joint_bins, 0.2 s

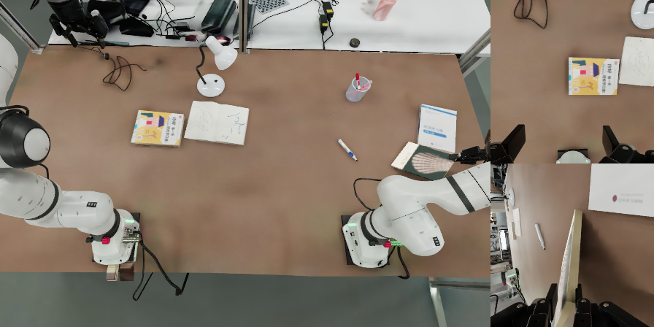R joints -70 50 3 -80 21 75 -64, 301 -925 109, 6 85 -53, -7 -52 -85, 25. L joints -1 -1 -4 -88 1 81 -1, 514 506 493, -9 -1 -100, -5 -100 1, 89. Camera -180 -2 1216, 37 -1 -93, 1 -100 2

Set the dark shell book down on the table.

130 125 127 117 125 150 125 84 128 128 128 128 128 128 128 255
